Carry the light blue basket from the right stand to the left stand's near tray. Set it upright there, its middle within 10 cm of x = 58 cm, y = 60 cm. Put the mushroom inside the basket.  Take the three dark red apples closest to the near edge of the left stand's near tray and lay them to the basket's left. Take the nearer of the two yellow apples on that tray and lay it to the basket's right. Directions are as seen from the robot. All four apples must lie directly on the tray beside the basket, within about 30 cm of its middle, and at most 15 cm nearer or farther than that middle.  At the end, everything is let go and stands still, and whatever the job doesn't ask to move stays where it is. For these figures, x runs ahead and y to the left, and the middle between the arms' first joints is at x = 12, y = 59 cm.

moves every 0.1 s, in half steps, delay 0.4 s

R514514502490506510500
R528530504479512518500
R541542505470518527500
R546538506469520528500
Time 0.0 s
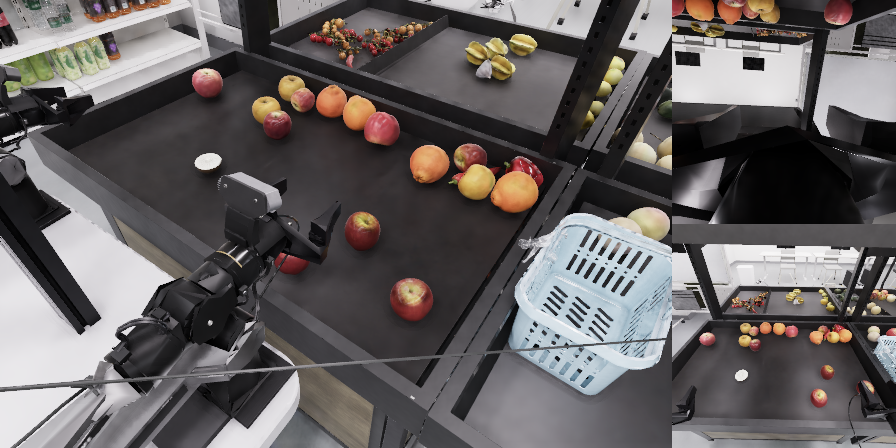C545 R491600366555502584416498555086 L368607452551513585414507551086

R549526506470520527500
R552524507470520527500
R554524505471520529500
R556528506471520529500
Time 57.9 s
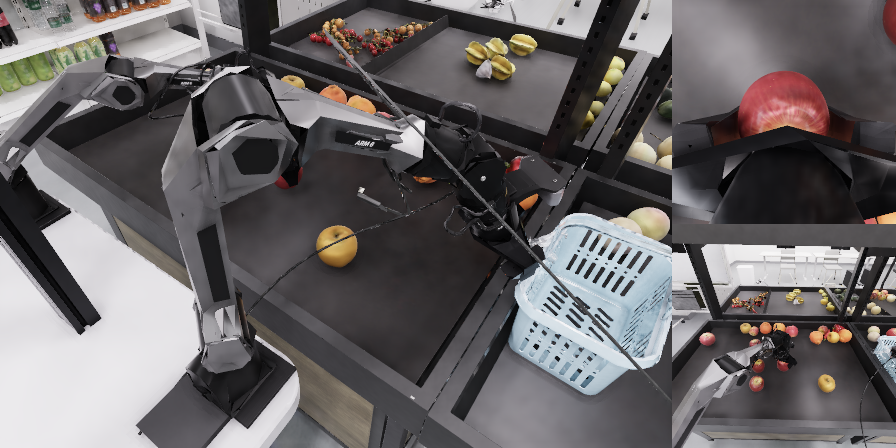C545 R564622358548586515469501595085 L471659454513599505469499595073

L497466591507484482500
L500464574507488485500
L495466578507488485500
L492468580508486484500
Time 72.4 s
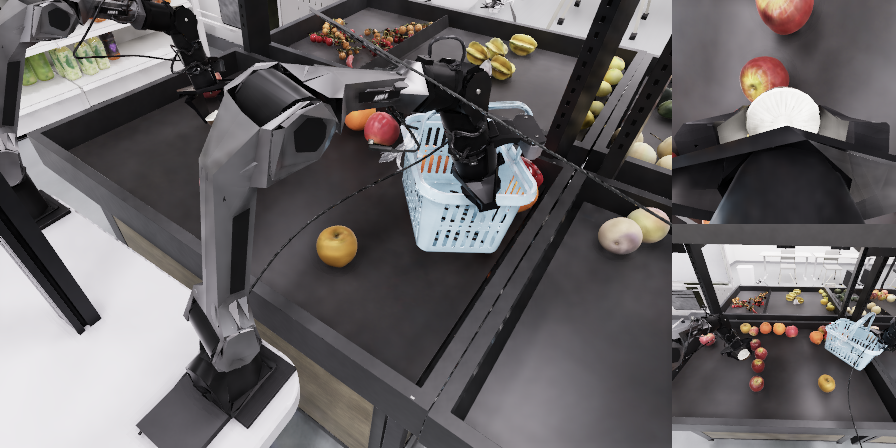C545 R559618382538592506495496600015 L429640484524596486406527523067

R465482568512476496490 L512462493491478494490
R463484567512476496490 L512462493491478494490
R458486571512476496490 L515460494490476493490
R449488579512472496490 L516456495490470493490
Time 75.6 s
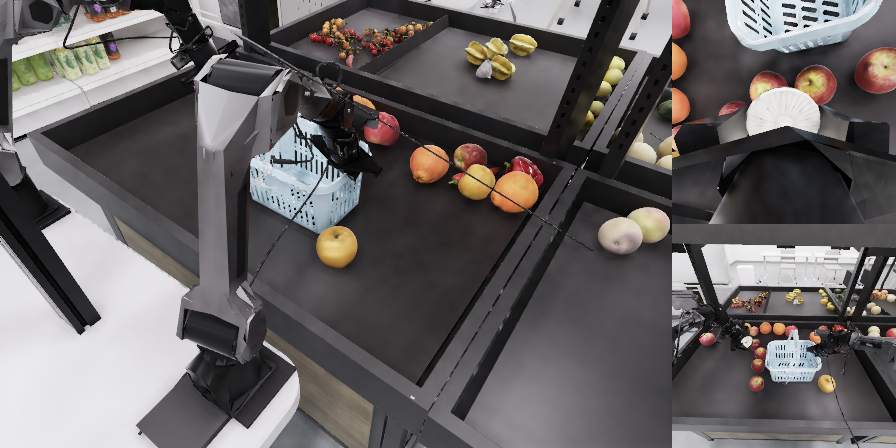C545 R508642430518591538419492559015 L437624486541591496434526429067

R496512508 L512478493500498493490
R496512508 L512478493501500492490
R496512508 L512478493501500492490
R498512507 L511482495501500494490
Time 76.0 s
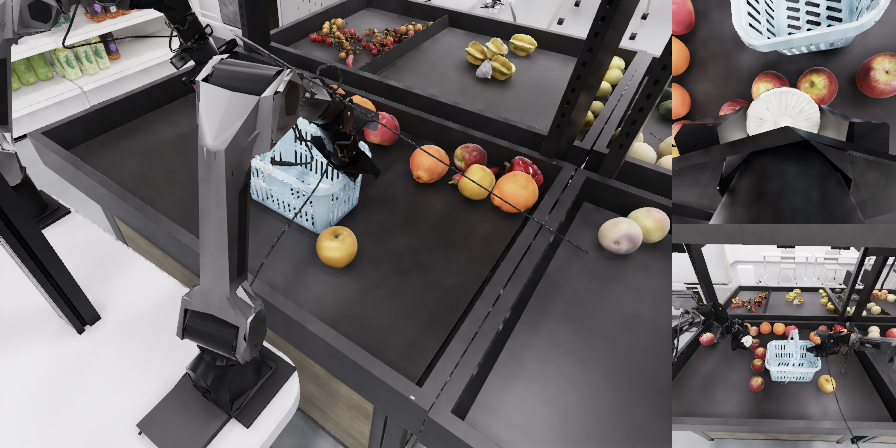C545 R508642430519590539419491559015 L438624486542591496437526427067

R496510505500502503540 L509490496
R497510502500502503540 L504494499
R497506500500502503539 L503496500
R501486502503500500520 L501496502
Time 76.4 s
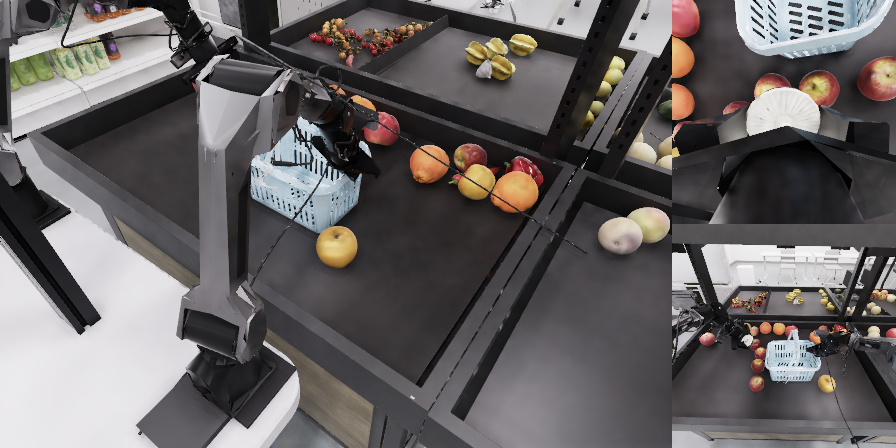C545 R508642431519590540419491558015 L438622486543590497438527427067

R502480503503500498506 L501496502
R502482503 L501496502
R502482503
R502486503
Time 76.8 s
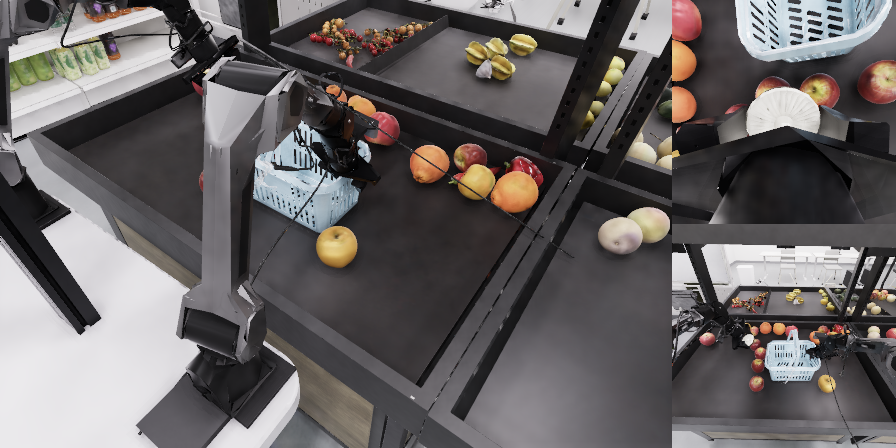C545 R507647430517591538420490559059 L439621485544590497438528427067

R503492500
R503496500
hold
hold
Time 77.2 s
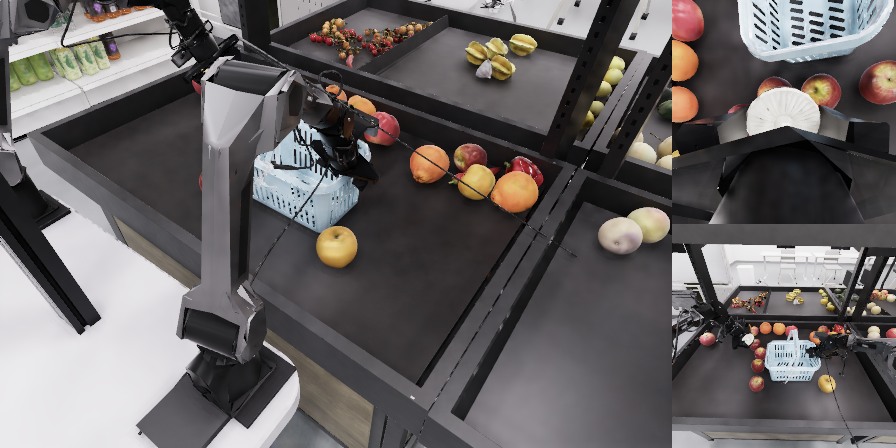C545 R507645431517591539420490560062 L439621485544590497438528427067

hold
hold
hold
hold
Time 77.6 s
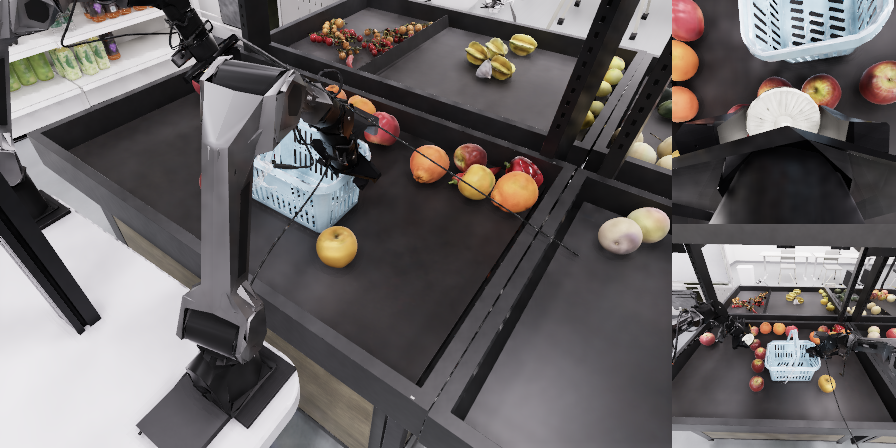C545 R507645430518591539420490559062 L439621485544590497438528427067

hold
R496484495 L518500487
R493470488 L535500474
R491456482 L556502459
R489450475 L566506451
R489460475 L560510456501498504490
R486460471 L562508459
R485462469 L559506462
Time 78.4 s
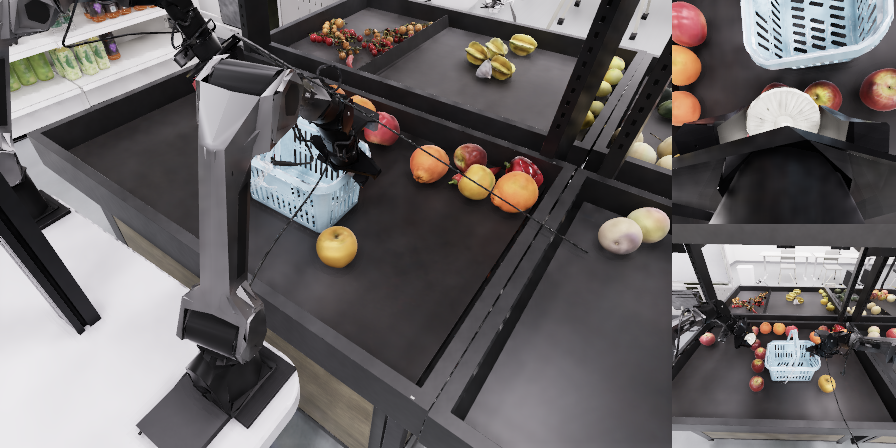C545 R507641430518590539420490559062 L443620483545589497438529427067

R485464469 L556506464
R489480475 L537506476
R491486477 L529506481500498500490
R491490482 L525506487
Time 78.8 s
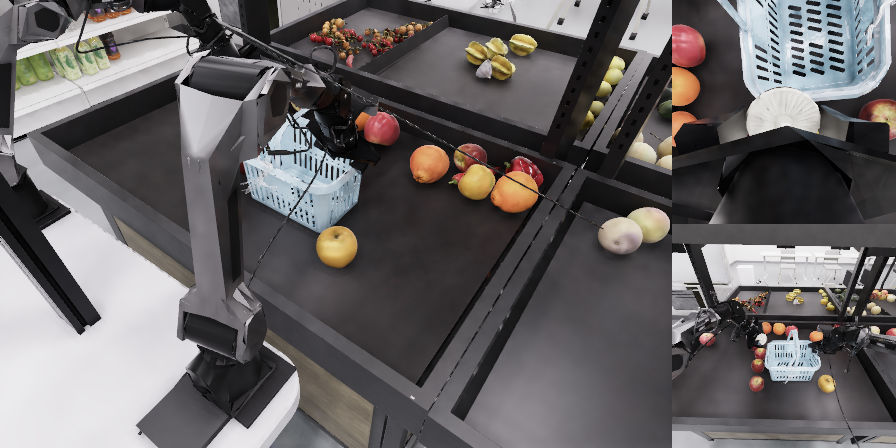C545 R506631427519589541420490559062 L453620474544590497438528427067

R491490482 L525504487
R493494483 L525504487
R493496488 L519502489
R495498489 L514502492502500499490
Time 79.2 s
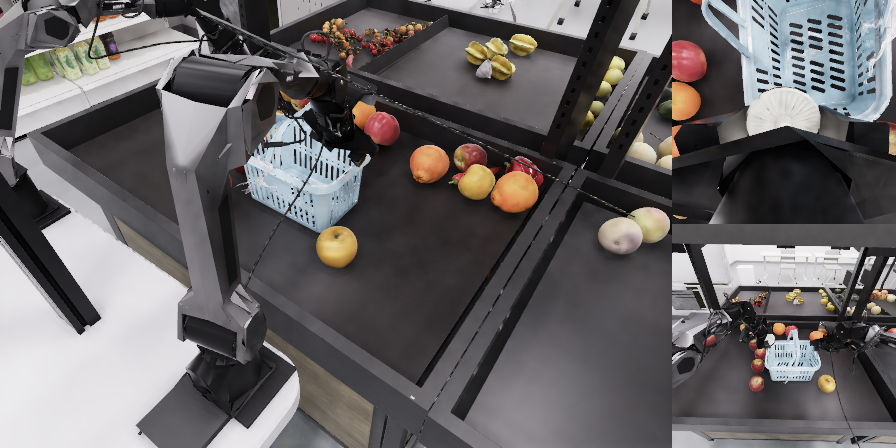C545 R505625425519589541420490559062 L460620469544590497438527426067

R495500489 L514502495
R496500491 L514502495
R497498492 L516502495
R495502494 L512502496
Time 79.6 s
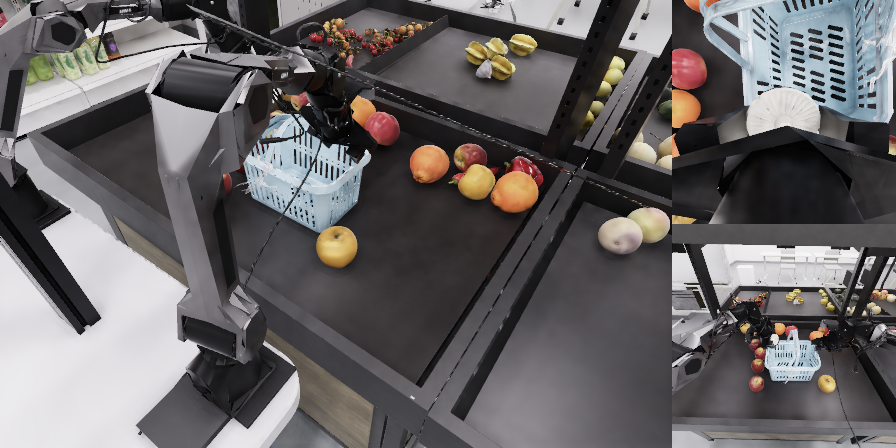C545 R504621422518590540420490559062 L464620466544590496439527426067

R498506497 L508500501
R499508498 L504500505
R500510500 L500500507
R500510500 L499502506
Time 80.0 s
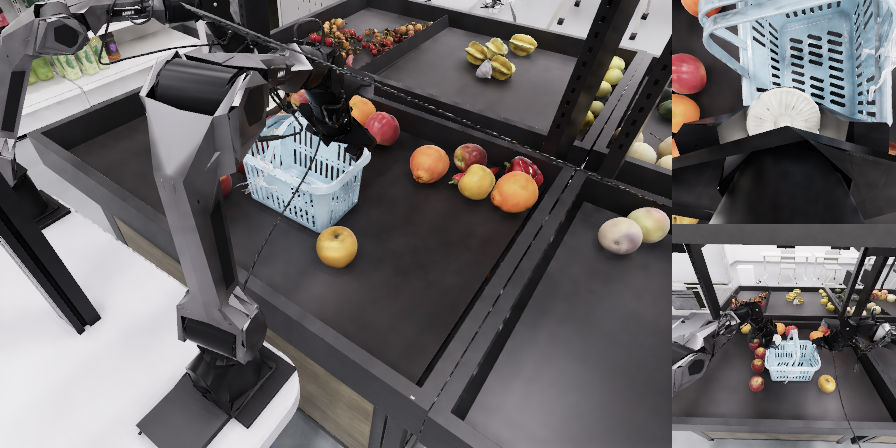C545 R503619421518590540420490559062 L467621464545589496439527426067

R500510500 L499502506
R500510500 L499500506
R500508500
R500508500
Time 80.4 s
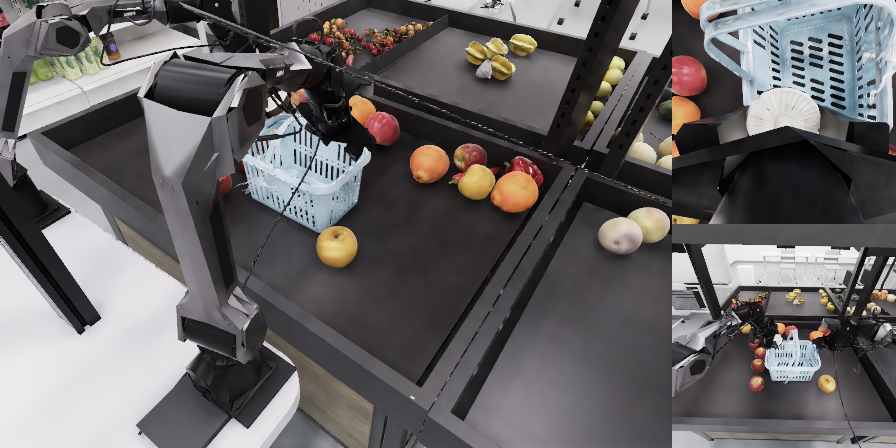C545 R503619421518590540420490559062 L467621464545589496439527426067

R500508500
R500508500
R500506500
hold
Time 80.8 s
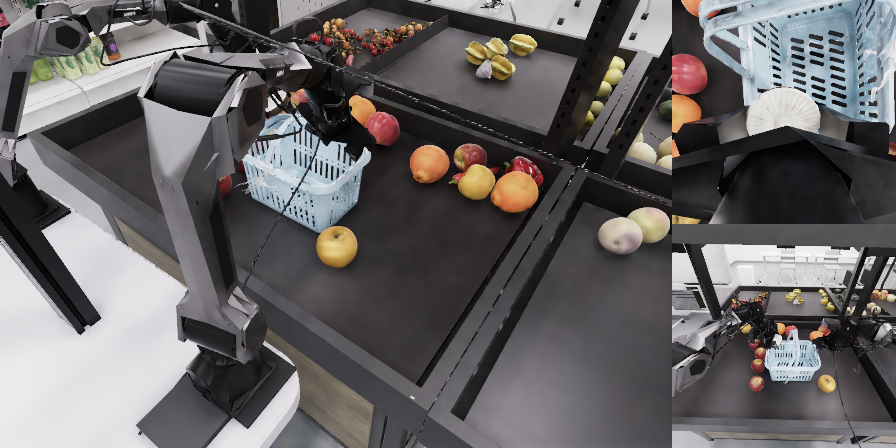C545 R503619421518590540420490559062 L467621464544590497439527426067

hold
hold
hold
L505522496490490500490
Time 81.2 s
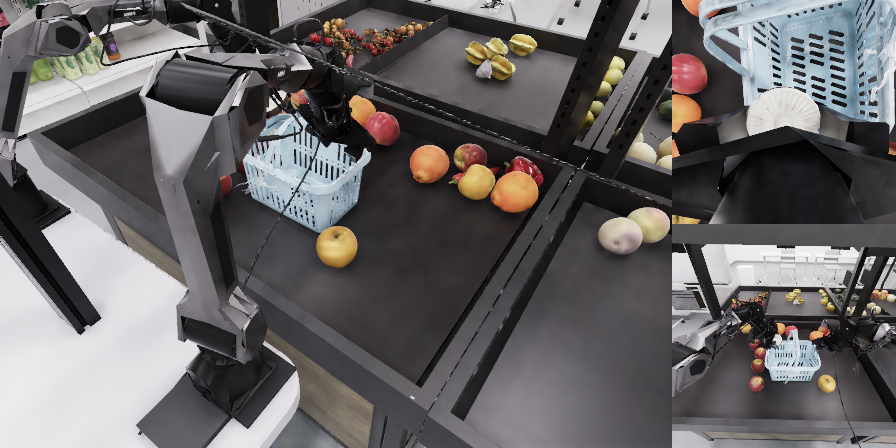C545 R503620421518590539420490560062 L467621465544590497439527426067

L508544494480480503490
L516570488488486504490
L521586482499498506490
L526578481515516507490
L526566481526528505490
L521552487534536505490
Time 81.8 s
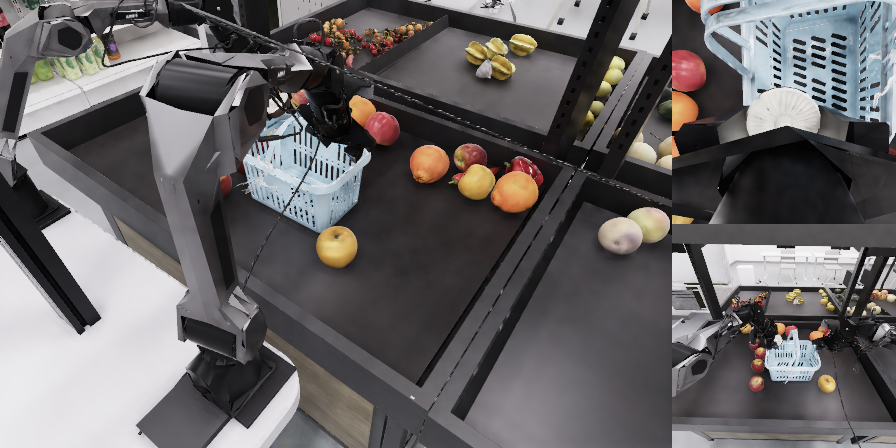C545 R503620421518590539420490560062 L468624464545589496443525422067

L517542493535538504490
L515538497535540504490
L513536498536540506490
L513534498536542506490
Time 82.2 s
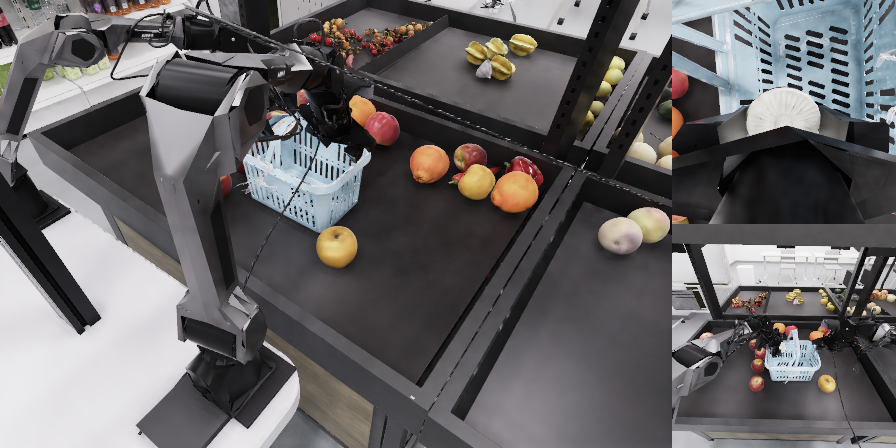C545 R503620421518590539420490560062 L472635461542591498439527426067

L513532498535542507490
L513530498535542507490
L514528499536542506490
L514528499536544506490
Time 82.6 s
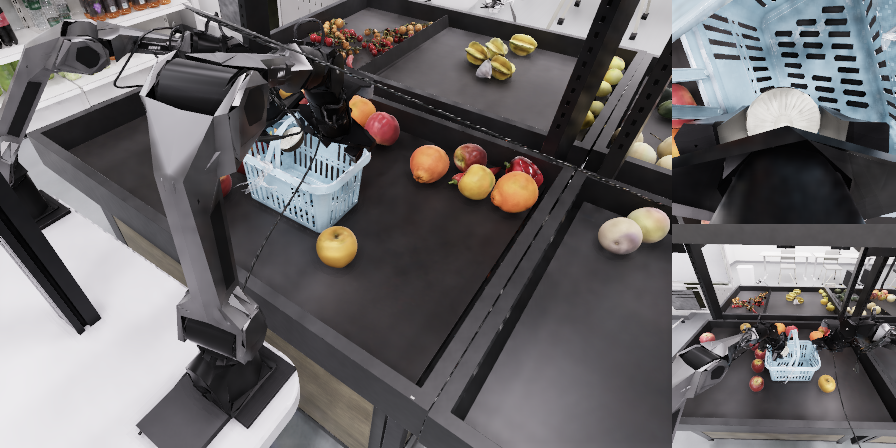C545 R503620421518590539420490559062 L475642460541591506423538449067

L516526501538544507490
L516526501538544507490
L516526501536544506490
L517524500535546504490
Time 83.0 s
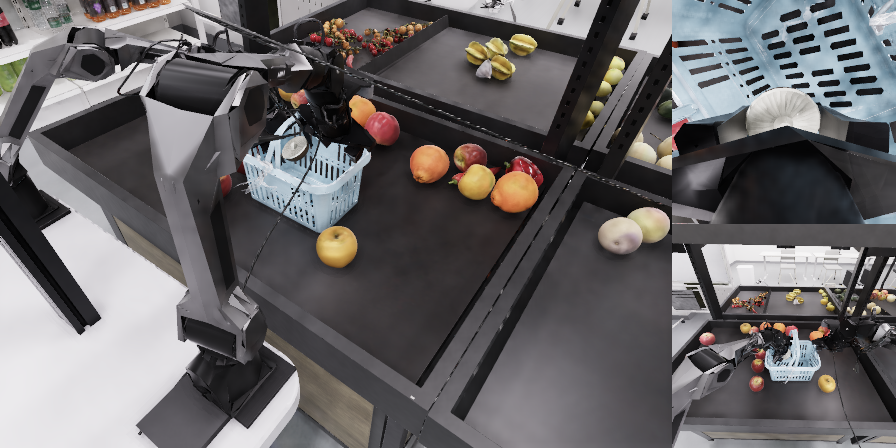C545 R503620421518590539420490559062 L477647458540591512413542474067

L517526500534548505490
L517526500534548505490
L520526500534548502490
L520526500532546499490
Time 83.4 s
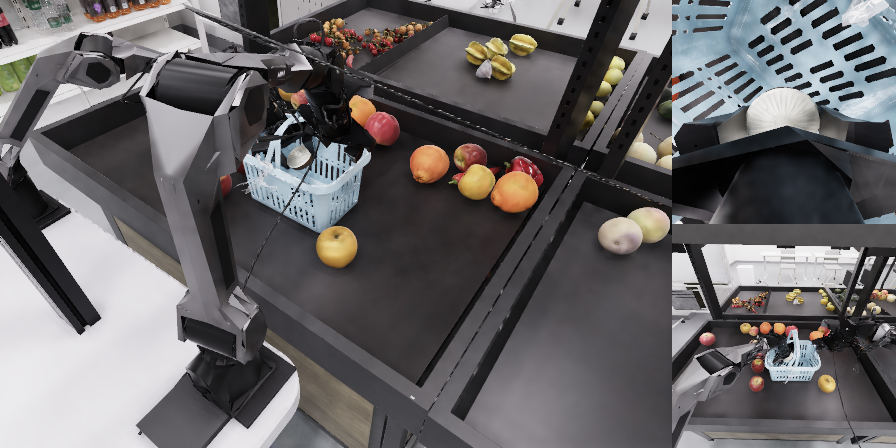C545 R503620421518590539420490559062 L480652457541590517409541501067

L518524501526544498490
L516518501522538496490
L512506503515526497490
L511502505511518495490
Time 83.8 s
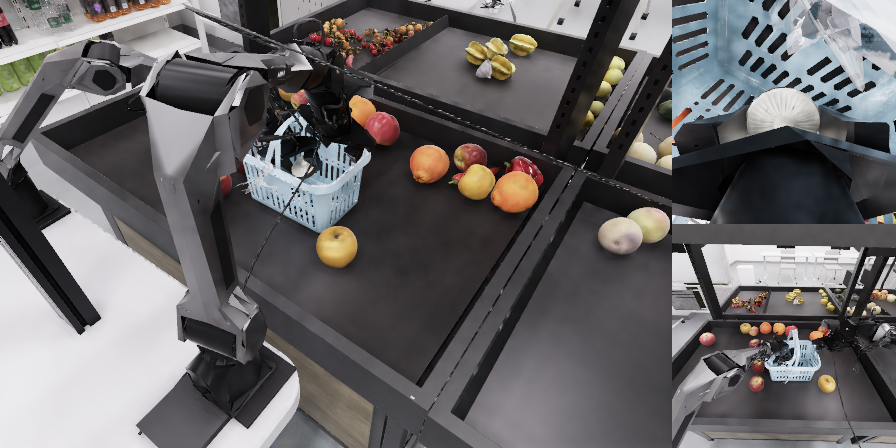C545 R503620421518590539420490559062 L481657456542589519411537525067

L509502506510516493490
L511504505508518491490
L511506505508518491490
L510506507507518490490
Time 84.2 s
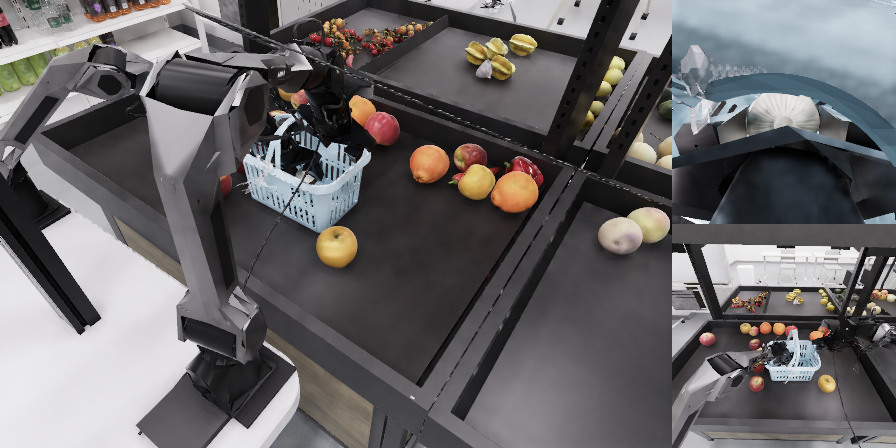C545 R503620421518590539420490559062 L483663454546587518418534547067

L508502511507514492490
L508496514507508492514
L507490512505504494514
L507486512505502494512
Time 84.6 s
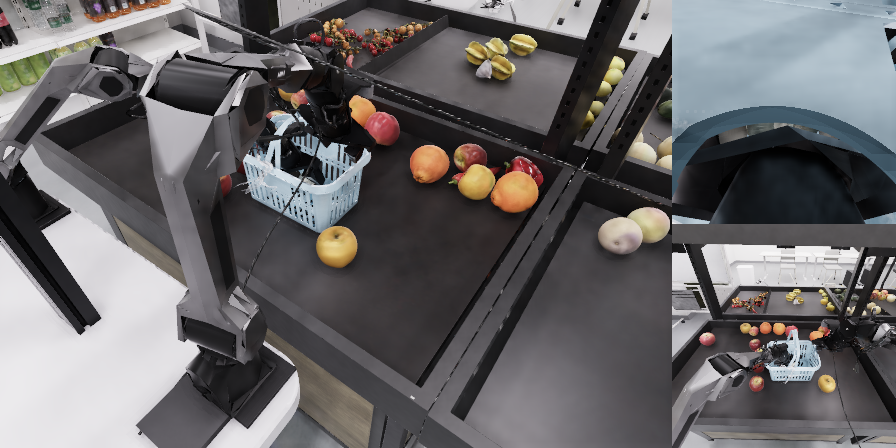C545 R503620421518590539420490559062 L484665453550585515424535554067

L507486512505502496500
L505486514505502496500
L504488512505502496500
L504488509
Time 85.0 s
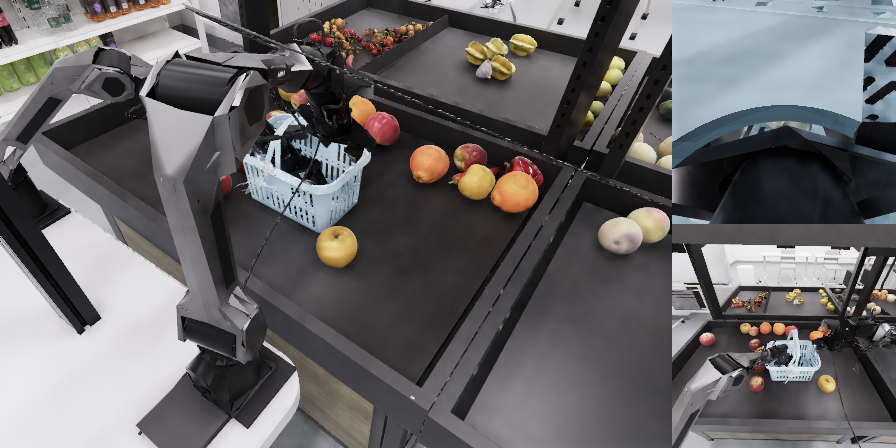C545 R503620421518590539420490559062 L485667453552585513426536557079

L505490504
L503492500
L503494500
L503494500
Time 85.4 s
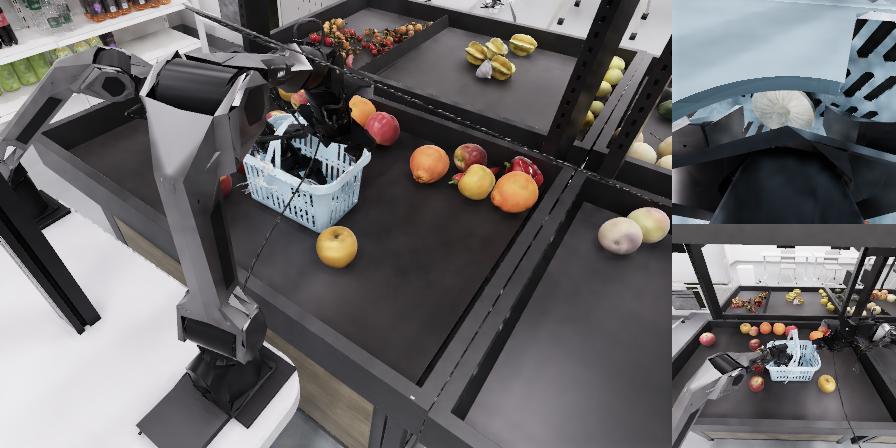C545 R503620421518590539420490559062 L485666454552584513427536558079

L502496499
L502496499
hold
hold
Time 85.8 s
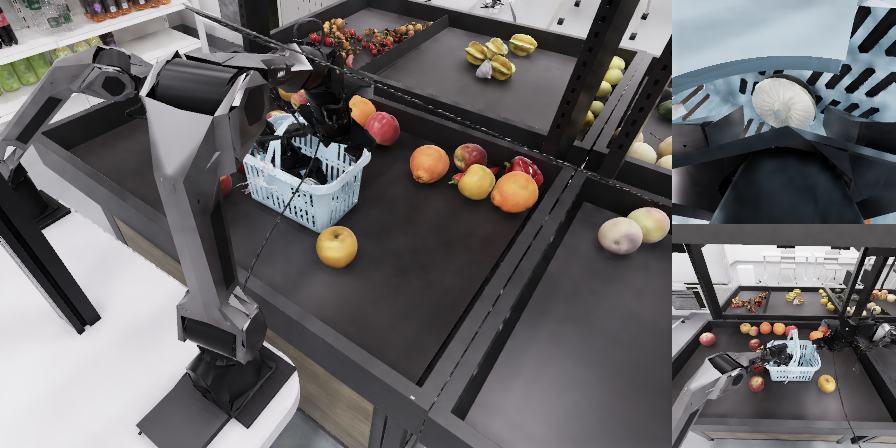C545 R503620421518590539420490559062 L485666454553584514427536558079

hold
hold
L494490502498486504500
L488480504494474509500
